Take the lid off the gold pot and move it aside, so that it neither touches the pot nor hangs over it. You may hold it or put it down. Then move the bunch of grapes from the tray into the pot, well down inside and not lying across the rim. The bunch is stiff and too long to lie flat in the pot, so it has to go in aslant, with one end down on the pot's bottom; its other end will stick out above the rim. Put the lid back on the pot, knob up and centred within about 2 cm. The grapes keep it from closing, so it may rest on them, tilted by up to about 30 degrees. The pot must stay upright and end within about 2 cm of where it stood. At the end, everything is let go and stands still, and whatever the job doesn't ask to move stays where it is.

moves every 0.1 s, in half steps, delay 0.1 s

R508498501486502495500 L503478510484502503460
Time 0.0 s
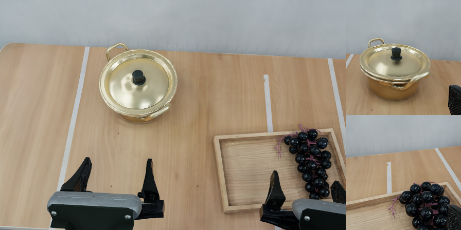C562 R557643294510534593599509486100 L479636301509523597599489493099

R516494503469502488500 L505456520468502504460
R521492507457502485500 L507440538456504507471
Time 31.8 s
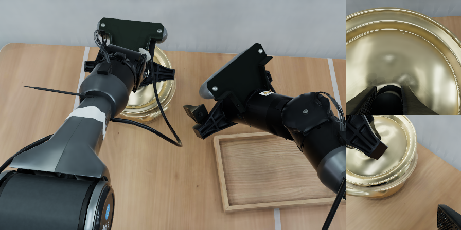C562 R516636331447563558574501567084 L481651355498584555600506494021

L506514500
L506512500
L506514500
L506514500
L506514500
L506514500
L506514500
L506510500
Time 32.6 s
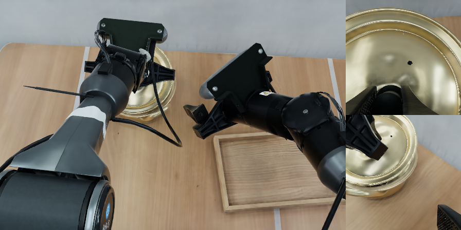C562 R516636331447563558574501567084 L481651355498584555600506494021

L506508498
L504506498
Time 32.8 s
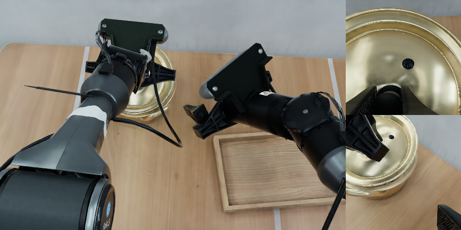C562 R516636331447563558574501567084 L481652355499584555600506494021

L502506498
L502506498
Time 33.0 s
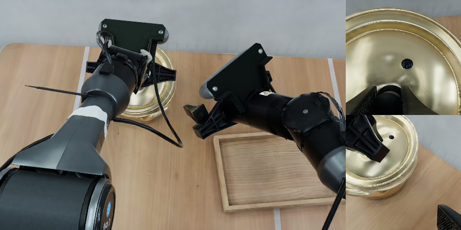C562 R516636331447563558574501567084 L482652355499584555600506494021

L502506498
L500504498
L500504498
L500506498
L500504498
L500504498
L500504498
L500504498498500500535
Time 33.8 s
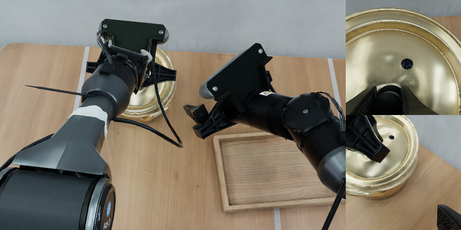C562 R516636331447563558574501567084 L482652355499584555600506494021

L500504498498500500535
L500504498498500500524
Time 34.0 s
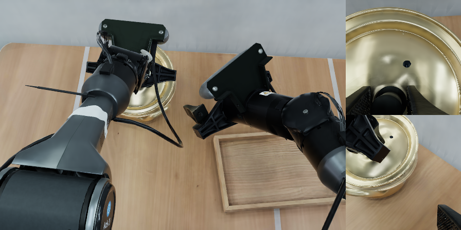C562 R516636331447563558574501567084 L482652355499584555600506494040

L500504498498500500506
hold
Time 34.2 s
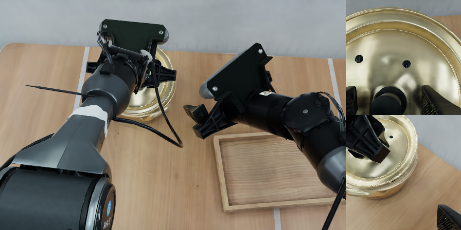C562 R516636331447563558574501567084 L482652355499584555600506494055

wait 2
L501462482
L501422466
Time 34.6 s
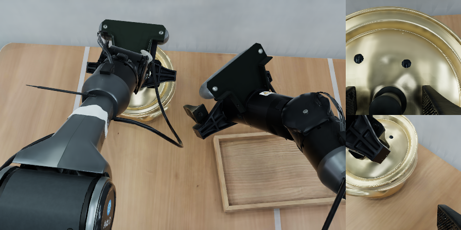C562 R516636331447563558574501567084 L482652355498584554600506494055

L503390454
L502372450
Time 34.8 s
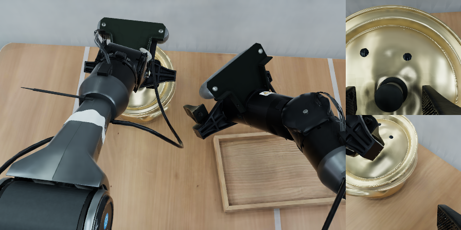C562 R516636331447563558574501567084 L481647352498585553600506494055

L503412464
L502454478
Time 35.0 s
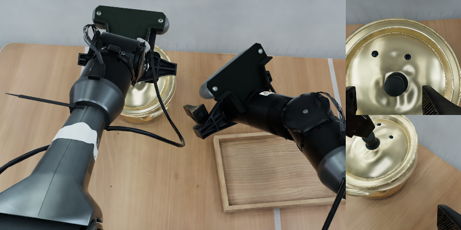C562 R516636331447563558574501567084 L481637349498584554600507494055

L501484490
L502492496
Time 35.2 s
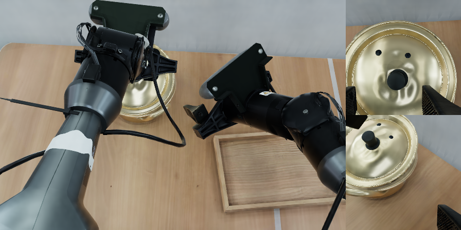C562 R516636331447563558574501567084 L482634347498584554600507494055

L502490498
L502490498
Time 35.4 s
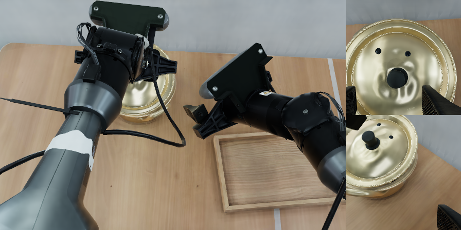C562 R516636331447563558574501567084 L482634347498584553600507494055

L502490498
L502490500
L502490500
L502490498
L502490498
L502490500
L502490500
L502490500
L502490498
L502490500
L502490500
L502490500
L502492498
L502492498
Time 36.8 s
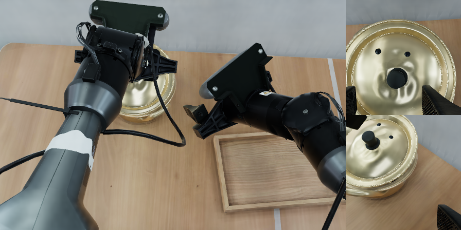C562 R516636331447563558574501567084 L482634347498584553600506494055

L502492498
L502492498
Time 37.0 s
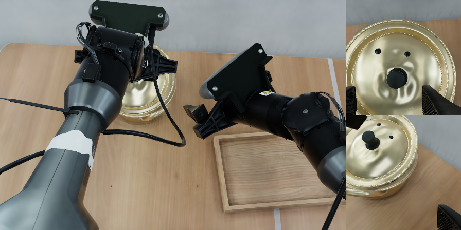C562 R516636331447563558574501567084 L482634347498584553600506494055

L502492498
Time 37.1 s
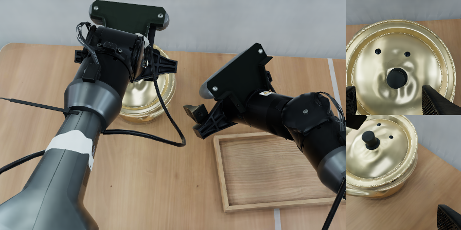C562 R516636331447563558574501567084 L482634347498584553600506494055

done
